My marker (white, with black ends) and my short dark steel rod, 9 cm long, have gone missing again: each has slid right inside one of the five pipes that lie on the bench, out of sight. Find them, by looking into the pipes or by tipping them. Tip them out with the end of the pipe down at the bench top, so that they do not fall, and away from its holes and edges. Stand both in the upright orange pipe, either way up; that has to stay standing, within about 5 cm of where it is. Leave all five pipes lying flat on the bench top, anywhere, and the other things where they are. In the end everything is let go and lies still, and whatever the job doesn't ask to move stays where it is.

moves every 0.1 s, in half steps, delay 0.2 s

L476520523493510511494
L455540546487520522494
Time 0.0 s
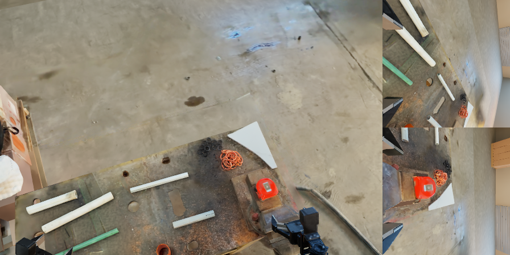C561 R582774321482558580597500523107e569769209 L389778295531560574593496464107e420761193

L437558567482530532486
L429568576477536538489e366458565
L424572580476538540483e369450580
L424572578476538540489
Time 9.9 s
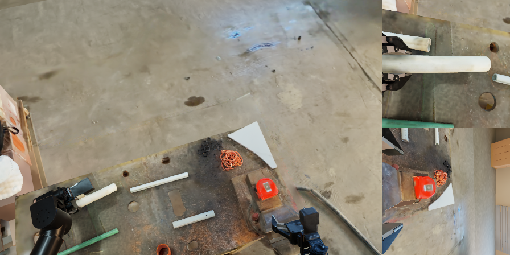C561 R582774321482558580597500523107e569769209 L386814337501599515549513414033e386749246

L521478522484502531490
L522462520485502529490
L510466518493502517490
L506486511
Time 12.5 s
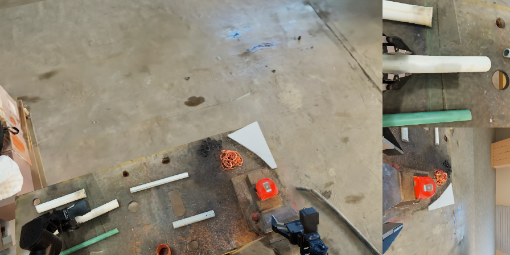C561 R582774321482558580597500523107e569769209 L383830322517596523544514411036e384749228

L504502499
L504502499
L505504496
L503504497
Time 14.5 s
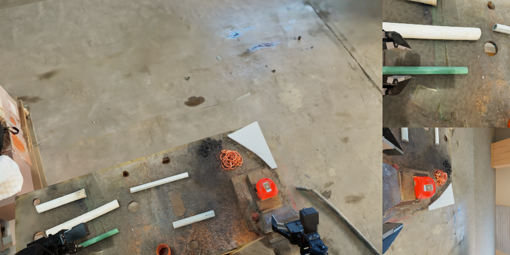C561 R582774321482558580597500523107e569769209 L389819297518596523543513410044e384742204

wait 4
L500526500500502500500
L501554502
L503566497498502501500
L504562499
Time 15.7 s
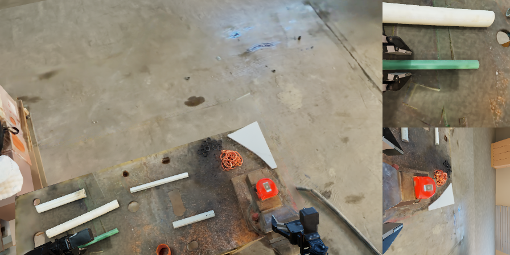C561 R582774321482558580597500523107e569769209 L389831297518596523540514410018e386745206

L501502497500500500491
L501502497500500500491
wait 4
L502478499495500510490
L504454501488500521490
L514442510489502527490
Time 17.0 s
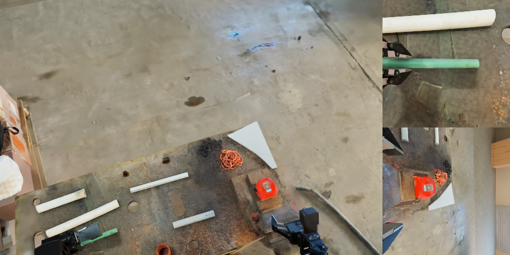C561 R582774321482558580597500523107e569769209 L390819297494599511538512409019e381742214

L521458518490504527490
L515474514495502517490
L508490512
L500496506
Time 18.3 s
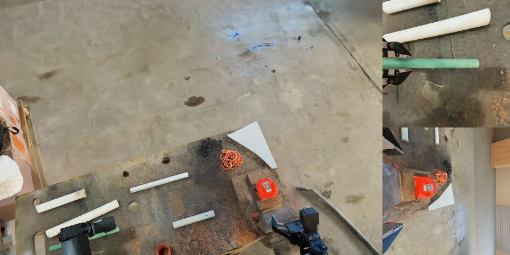C561 R582774321482558580597500523107e569769209 L393812299477597504535512407019e378741225

L493516498505500485490
L488532496511500473490
L478540487515498469490
L474546482514496467490
L474550482513496466490
L476552487514496467490
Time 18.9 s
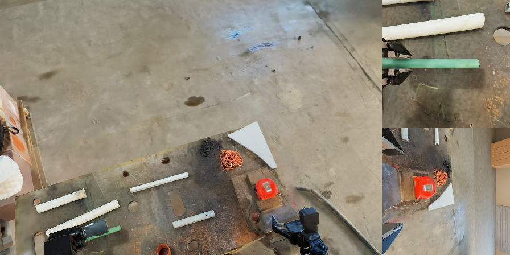C561 R582774321482558580597500523107e569769209 L392820299499599514536514408019e380741215

L481550490511496477490
L486548490505496485490
L494528494501498491520
L499510498499498498520
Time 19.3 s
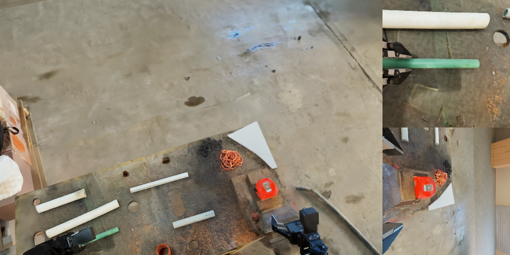C561 R582774321482558580597500523107e569769209 L389829298517596523540514409019e384743207

L503502501500500500516
L504502499
L503502497
L503502497
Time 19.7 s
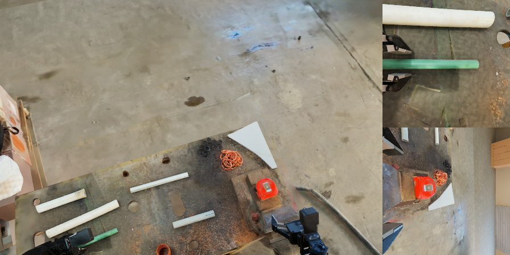C561 R582774321482558580597500523107e569769209 L389830298517596523540514410037e384743207

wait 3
L502470499
L500438500
L518422527503502497500
L541426549502502495500
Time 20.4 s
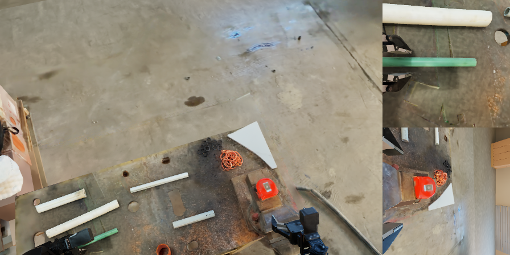C561 R582774321482558580597500523107e569769209 L390825297518596522541513410037e384743207

L567456576504504492500
L585484591506508492500
L592498592503508490500
L591498595503506490500
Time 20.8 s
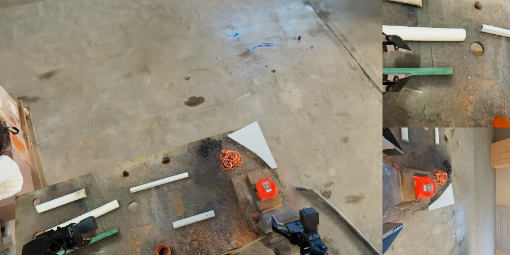C561 R582774321482558580597500523107e569769209 L401817309523595522539512409037e383745215

L590496598505506490505
L592496597505508490505
L590498598503506490505
L592498597503506490500
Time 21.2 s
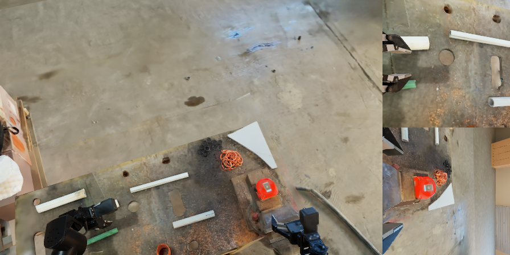C561 R582774321482558580597500523107e569769209 L419817326531592522536510407040e389753233

L592496597505506490500
L591496595505506490500
L590496593503506490500
L590496593503506490500
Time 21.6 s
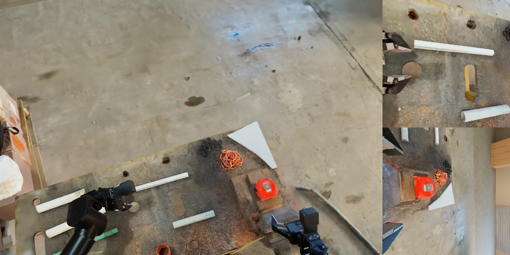C561 R582774321482558580597500523107e569769209 L437818344538590523533509406042e400759250

L579496584503504490500
L567496574502504493500
L536496542
L512496517
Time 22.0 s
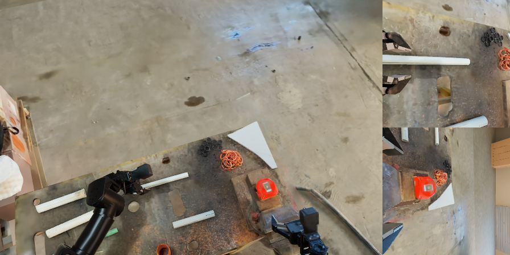C561 R582774321482558580597500523107e569769209 L453818360545587522531508405042e411760264

L497500503
hold
hold
hold
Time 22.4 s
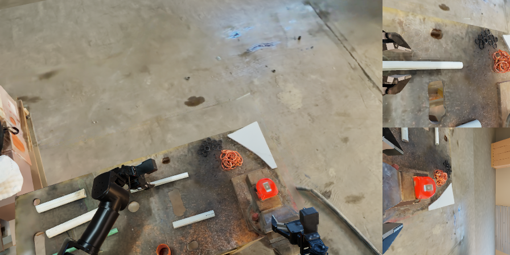C561 R582774321482558580597500523107e569769209 L455818362545587522530508405042e414759268

L498528501
L501554502
L503566497
L505560496
L503534497499500498468
L501510497499500498468
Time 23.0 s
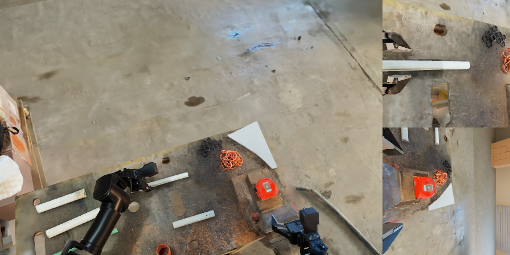C561 R582774321482558580597500523107e569769209 L455829362545587522530509405042e416760268

L500500500500500500477
L500500500500500500490
L500500500500500500490
L500500500500500500490
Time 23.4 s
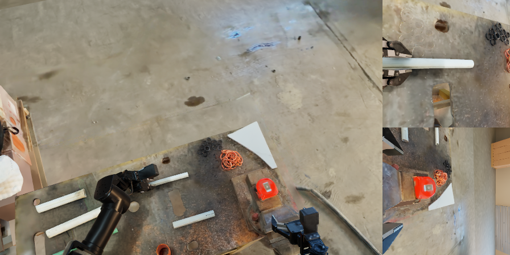C561 R582774321482558580597500523107e569769209 L455830362545586522530509405021e416760268

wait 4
L483480495499500503490
L468458492498500507490
L423460487499500509490
L392474477499500509490
L370486470498498511490
L375484470498498511490
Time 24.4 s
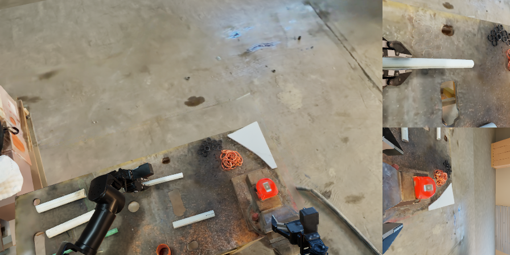C561 R582774321482558580597500523107e569769209 L443824359540589520529508405021e409758265

L377482470497500510490
L375482470497500510490
L373480471496498514490
L375480470497498516490
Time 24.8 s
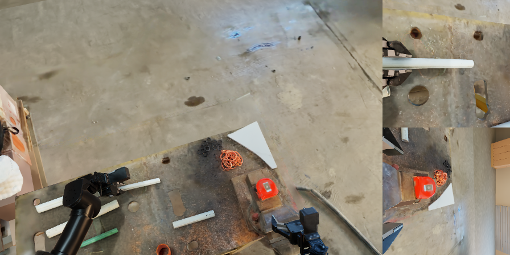C561 R582774321482558580597500523107e569769209 L418821352534592518528508404021e397754259

L426468482494500524490
L475456494490500531490
L520450508492502531490
L521452512492502531490
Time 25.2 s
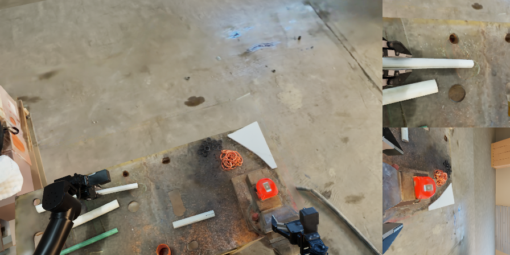C561 R582774321482558580597500523107e569769209 L402816348518598512528507404021e391749257

L519472510496502518490
L513488508
hold
hold
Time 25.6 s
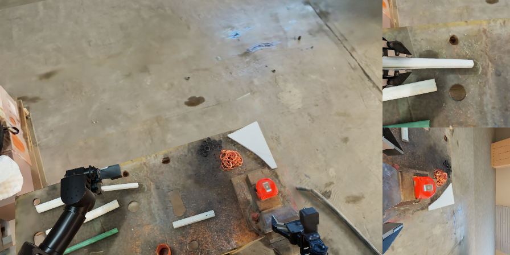C561 R582774321482558580597500523107e569769209 L405810349504600509527507404021e392748261

hold
hold
hold
hold
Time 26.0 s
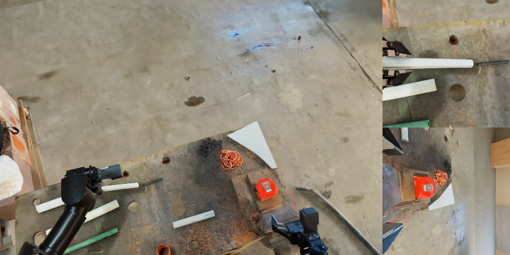C561 R582774321482558580597500523107e569769209 L405810349504600509527508404021e392748261

hold
hold
L493518498505496485490
L485536495510494473490
L471550485511488466490
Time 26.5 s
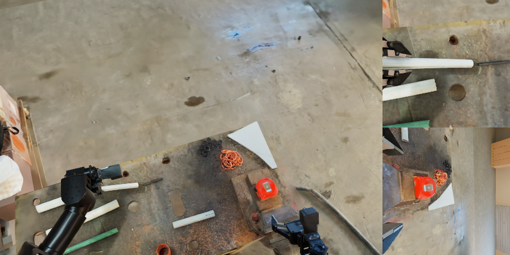C561 R582774321482558580597500523107e569769209 L406811350508599511527508404021e391749260

L473554484511486464490
L475560483511486466490
L485562486513486466490
L489560487508488474490
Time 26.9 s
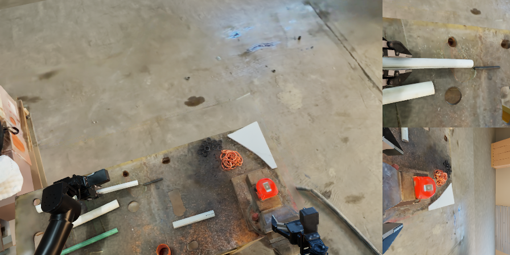C561 R582774321482558580597500523107e569769209 L401820348531593522536510407021e391751254

L492556490504490482490
L499530496503494490519
L499510498501498497519
L500500500500500500515
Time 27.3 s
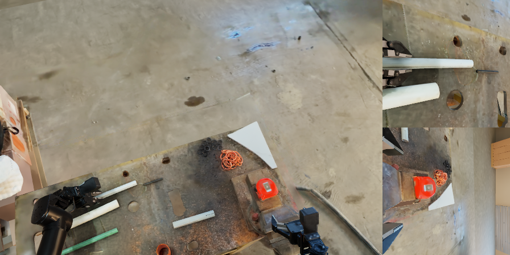C561 R582774321482558580597500523107e569769209 L400830346541587528543509410024e393754251

L500500500500500500505
hold
hold
hold
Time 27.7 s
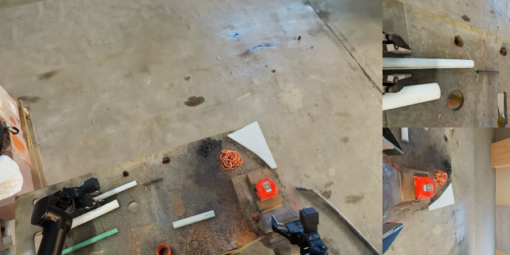C561 R582774321482558580597500523107e569769209 L400830346542587528543509410039e393754251

L500466500
L500432500
L533426516499500504500
L571440526495500510500
L613470538494502513500
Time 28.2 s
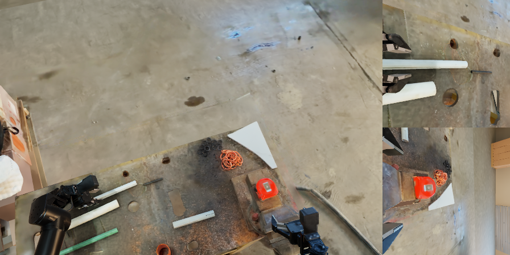C561 R582774321482558580597500523107e569769209 L401820347539588527544508410039e393754251

L629492546495504515500
L638506547492504513500
L634504548493504515500
L632504549491504516495
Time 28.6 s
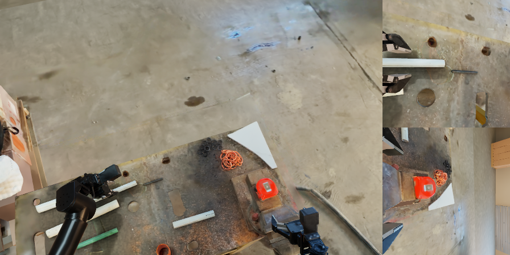C561 R582774321482558580597500523107e569769209 L423818355529593522543508410039e402756260

L632504549491502516495
L632504549493502515494
L631504547491502516500
L614504540493502515500
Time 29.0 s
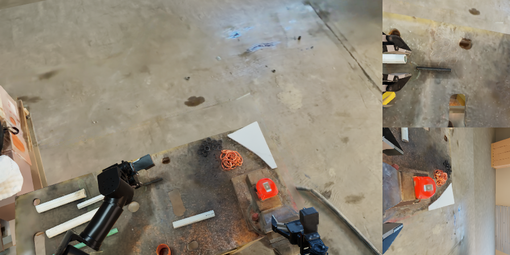C561 R582774321482558580597500523107e569769209 L448820364518597516542508409035e420755276

L598500537494502513500
L550500521496500508500
L518496509
L496500501
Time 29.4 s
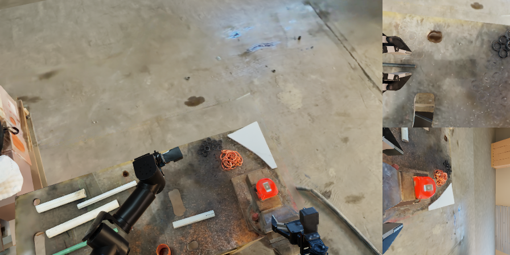C561 R582774321482558580597500523107e569769209 L467820370511599512540507409033e438750287

hold
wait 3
L499526496500504500500
L500552494500508500500
L502564489497508499500
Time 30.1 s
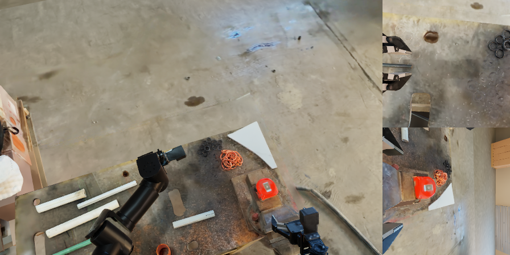C561 R582774321482558580597500523107e569769209 L466822371510599513539508408033e441749288

L503558490497506499500
L502532495497502499468
L503508497497500499468
L504494499500500500479
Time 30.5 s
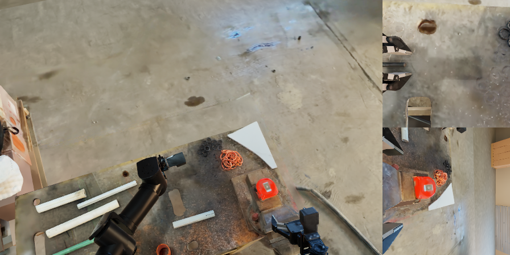C561 R582774321482558580597500523107e569769209 L466832369510599511535507407022e443749288

L501498497500500500492
L502498499500500500492e495496504
L498500501500500500492e496494506
L497498503
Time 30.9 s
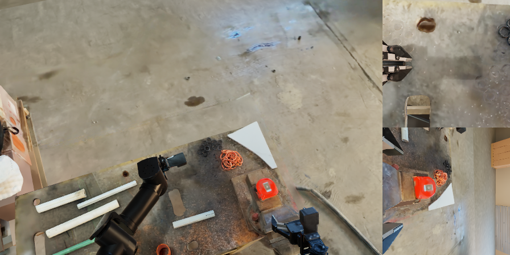C561 R582774321482558580597500523107e569769209 L467832369511599511536506407009e443749288

hold
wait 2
L500466500
L500434500
L503406484509498488492
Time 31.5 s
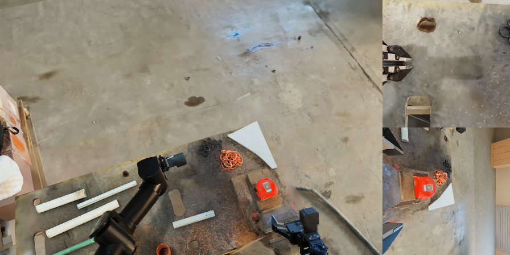C561 R582774321482558580597500523107e569769209 L466829369510599510536506407009e440749287

L506396462514498480492
L504418428521494465492
L511440407527492450492
L507456389527490444492e427576335
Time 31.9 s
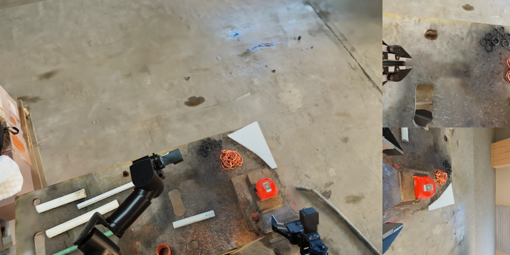C561 R582774321482558580597500523107e569769209 L468809363524595521539510408009e427756276

L505456390527490446492e455564321
L502454393526490448492
L502456391526488446492
L502456391525488444492
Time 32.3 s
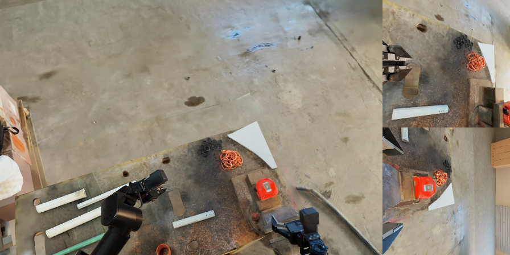C561 R582774321482558580597500523107e569769209 L471798343555572541548513413009e417768244

L499460390523486445492
L497460389524486447492
L498462386524488447492e512442337
L499480377521488452492e497428359
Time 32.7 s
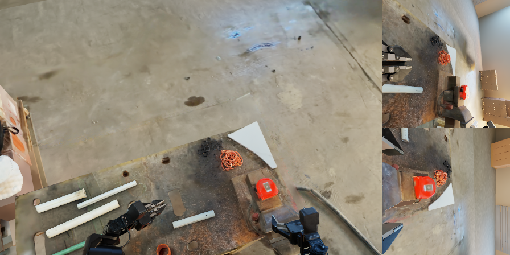C561 R582774321482558580597500523107e569769209 L473786323574535557558509419009e422768209

L500500368517490458492
L505516382511492464492
L504522403507494472492e497458450
L505516447503498484492e480478480
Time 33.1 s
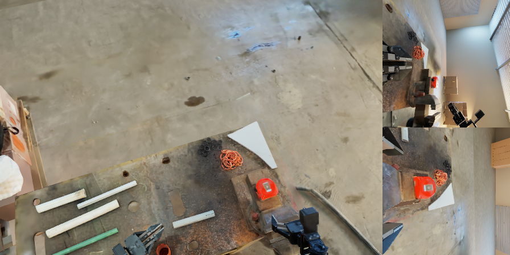C561 R582774321482558580597500523107e569769209 L473781300576501565565503424009e425757186

L507514478
L503500497
hold
hold
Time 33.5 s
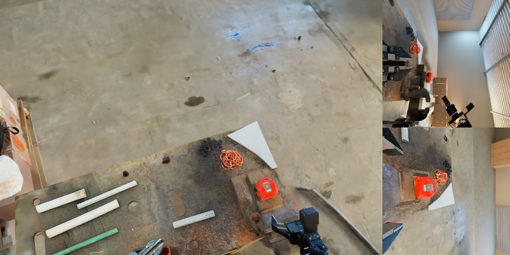C561 R582774321482558580597500523107e569769209 L474783294575495566566500425009e425754181

L499522498
L499546496
L497562499e474516528
L497566499e466518535
L498570494
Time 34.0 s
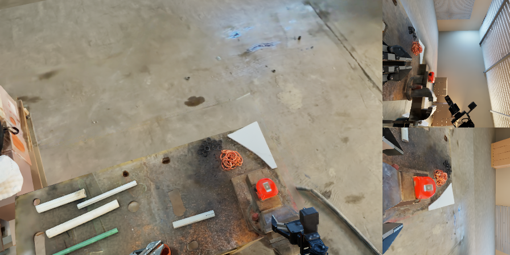C561 R582774321482558580597500523107e569769209 L473790293574494567567500426009e424756184

L499568496
L498554501e487520534
L501542502e480514533
L502522499
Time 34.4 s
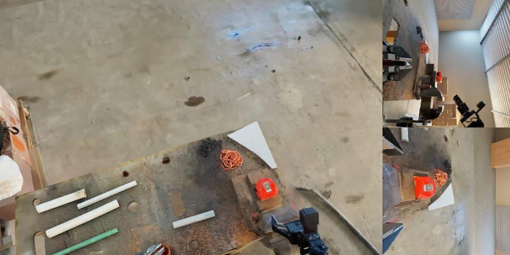C561 R582774321482558580597500523107e569769209 L472802292574494567567500425009e421760190

L503508501
hold
hold
hold
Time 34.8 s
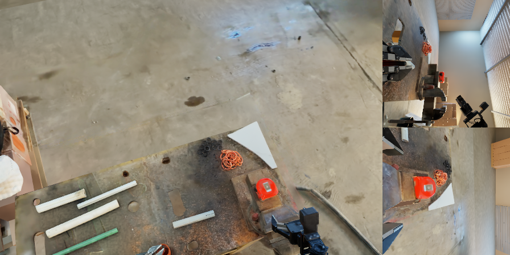C561 R582774321482558580597500523107e569769209 L473805292575495566566500425009e419761193

L500500500500500500537
L500498500500500500537
L500496500500500500530
L500494500500500500511e478494504
L477484478e462476488
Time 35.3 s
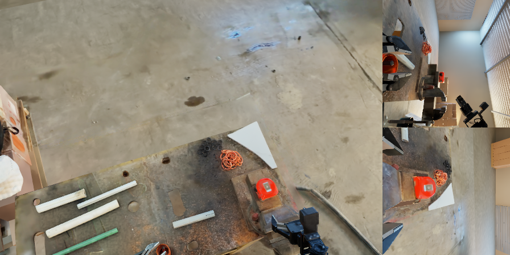C561 R582774321482558580597500523107e569769209 L473805293575494566566500425043e418760192

L459472457
L454458453
L456444460
L475464477
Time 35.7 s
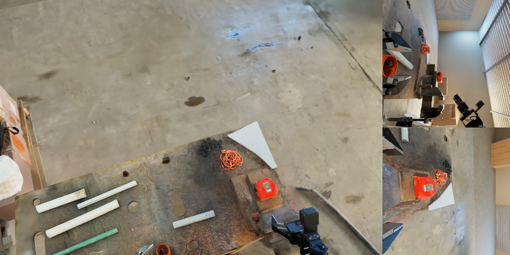C561 R582774321482558580597500523107e569769209 L466799287575494566566500425044e412755190

L492490490
hold
hold
hold
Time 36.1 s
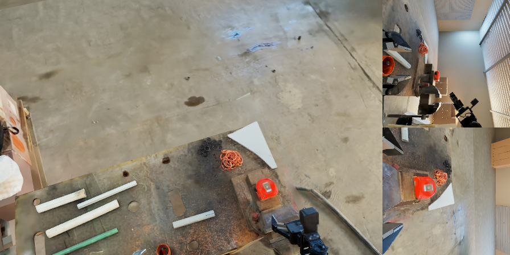C561 R582774321482558580597500523107e569769209 L463795284575494566566500425044e406749186

hold
L516500522489506523500
L534502543479514543500
L543484555480518552500
L548484557477520555500
L549482555481520549506
L536478540491514533506e484532561
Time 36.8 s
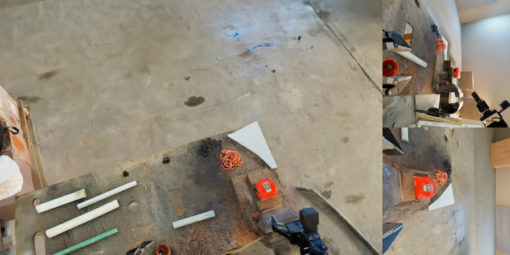C561 R582774321482558580597500523107e569769209 L471798293576534555557506418044e399747191

L537478540490514531500e496546584
L527492529490510525500
L547502553490514531500
L558540568478518546500
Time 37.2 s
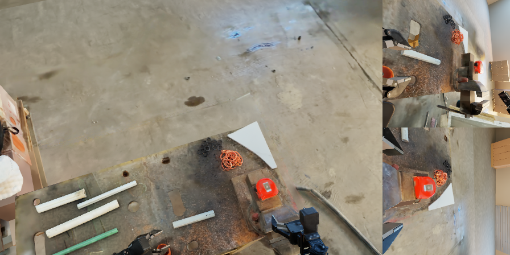C561 R582774321482558580597500523107e569769209 L476796301570557544547511412050e396754209

L576552588483520542500
L578574593486518539500
L566574578490514531500
L552564562494510524500
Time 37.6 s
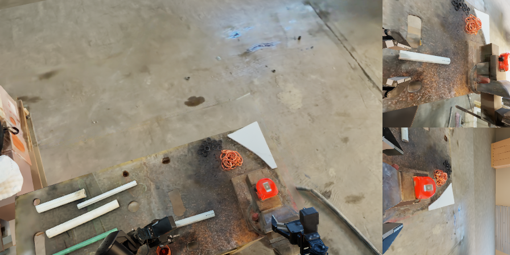C561 R582774321482558580597500523107e569769209 L487810314553580527535508407050e403764238

L529536534496506512500
L513510512
hold
hold
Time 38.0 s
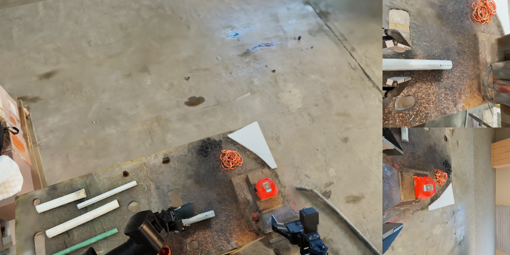C561 R582774321482558580597500523107e569769209 L493818322545586522530509405050e413765255

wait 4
L500526500
L500554500
L496568495
L496562495
